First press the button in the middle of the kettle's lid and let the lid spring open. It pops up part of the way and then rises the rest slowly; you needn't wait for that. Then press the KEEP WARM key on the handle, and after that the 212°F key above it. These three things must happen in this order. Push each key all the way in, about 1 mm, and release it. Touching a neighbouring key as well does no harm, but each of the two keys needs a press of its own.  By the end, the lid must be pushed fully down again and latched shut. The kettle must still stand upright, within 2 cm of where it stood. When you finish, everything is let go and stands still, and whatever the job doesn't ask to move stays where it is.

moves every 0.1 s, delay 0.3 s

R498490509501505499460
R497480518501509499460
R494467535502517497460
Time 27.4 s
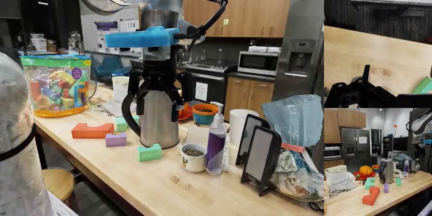C519 R498546351493598483415503553088e408441299

R490456549503522497460
R488458553503522497460
R487464552502521498460
R487471548502520499460
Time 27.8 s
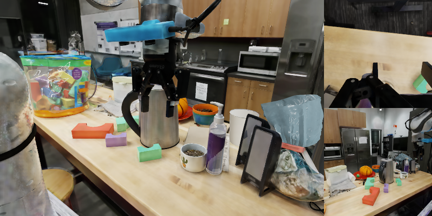C519 R498543354494599484419504559067e408441299

R488478547501519500460
R489482547501519501469
R489484548501519501478
R489487550501519501487
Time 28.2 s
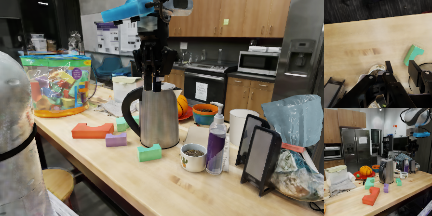C519 R495531371496599490435505576027e408440301

R489489551501519500500
R489490552501519500500
R490493554502519499500
R492495555503519499500
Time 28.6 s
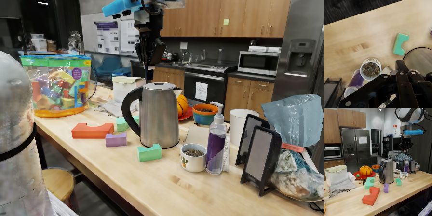C519 R492527385497600493450504587000e410438306

R492496556503519499500
R492498554503518499500
R493499550503517499500
R494500545502515500500
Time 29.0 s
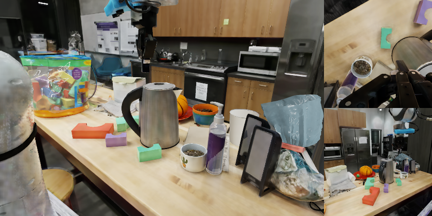C519 R489525399498600495467504594000e413436312

R495500538502513500500
R495500532502511501500
R496500527502509501500
R496500523502508501500
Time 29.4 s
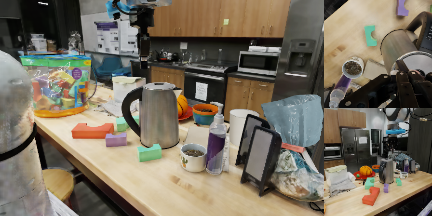C519 R487524411500600497481503598000e417435318

R496500520502507501500
R496500519502506501500
R496500518502505501500
R496500518502505501500
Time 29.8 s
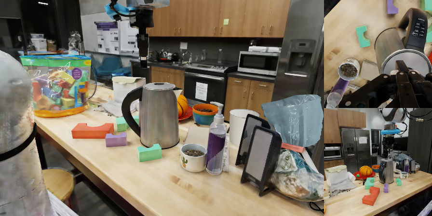C519 R486525417501600498489502599000e419434321

R496500517502505501500
R496500514502504501500
R497500511501503501500
R497500508501502501500
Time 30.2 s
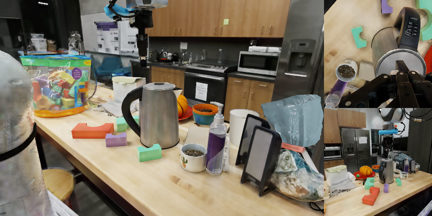C519 R485525421501600499493501600000e420434323

R498500507
R498500506
R498500506
R498500506
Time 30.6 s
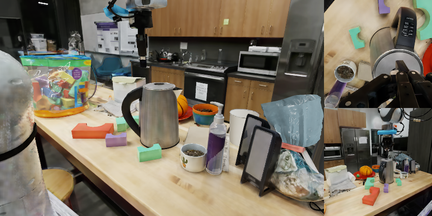C519 R485525422501600499494501600000e421434324

R499500504
R500500502
hold
hold
hold
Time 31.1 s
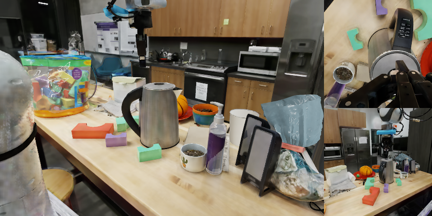C519 R484525424501600500495501600000e421434324

hold
R512509502500505500500
R523518505500509500500
R529523507500510500500
R529530507499513500500
R527534507499515500500
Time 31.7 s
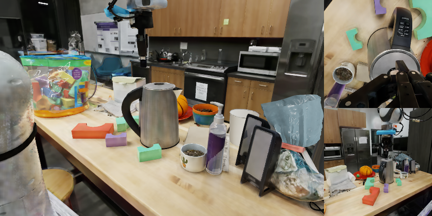C519 R486525424501600500498500600000e422434325

R519529505499511500500
R512523502498506499500
R506516500498502499500
R503511499
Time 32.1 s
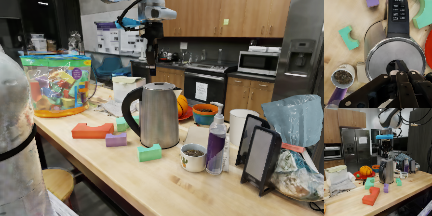C519 R494534426499600501512499599000e427434331

R503509498498500498500
R502508497498499497500
R502509496498499497500
R502511495498499497500
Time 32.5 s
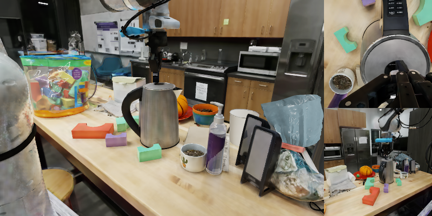C519 R495539427498600501516499599000e431434334

R501504494498499497500
R500496494498499498500
R493486494498499498500
R486478494497499498500
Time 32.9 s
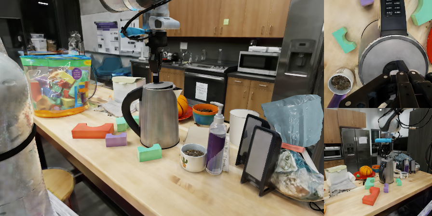C519 R495539428498600502517499599000e431434334

R470480494497499498500
R457483494497499499500
R448489494497499499500
R459494491
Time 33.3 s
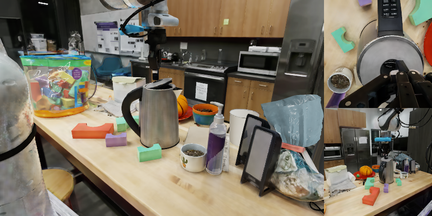C519 R494536429499600502517498599000e430434333

R459503489
R459510487
R455515488
R462513489
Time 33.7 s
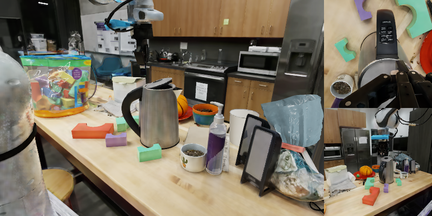C519 R484533432500600501516499599000e426434331

R469516491
R476517491
R480519492
R483517492
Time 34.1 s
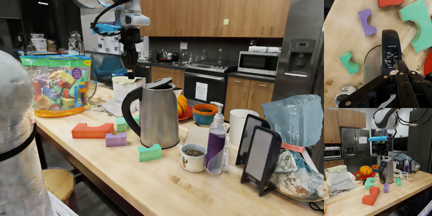C519 R472537431499600499516501599000e423434329

R487512492
R494510492
R499508492
R502508493
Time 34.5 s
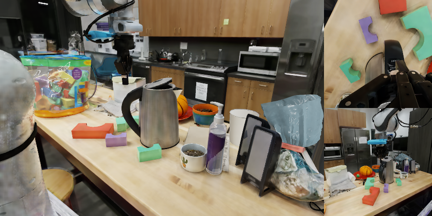C519 R467542431499600499516501599000e422434329

R504508493
R506509493
R508510493
R507509493
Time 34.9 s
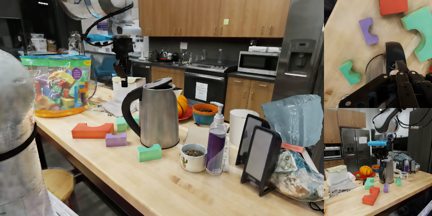C519 R466544431500600499516501599000e422434329

R505507493
R503505493
R502503493
R502502493
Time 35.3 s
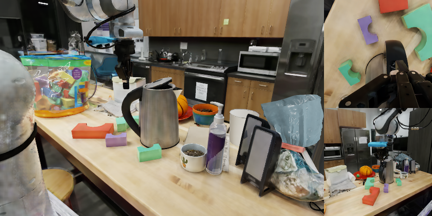C519 R468546431499600500517500598000e423434330

R502502494
R501501495
R500499496
R500498497
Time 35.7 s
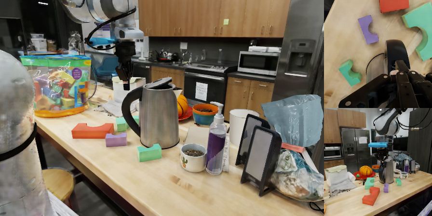C519 R468547430499600500518500598000e423434330

R500497498
R500497499
R500498499
hold
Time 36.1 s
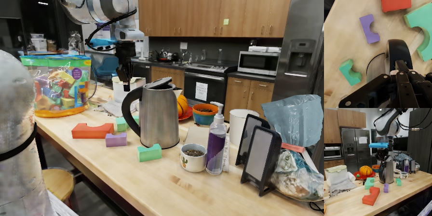C519 R468547429499600500516500599000e423434330

hold
hold
hold
hold
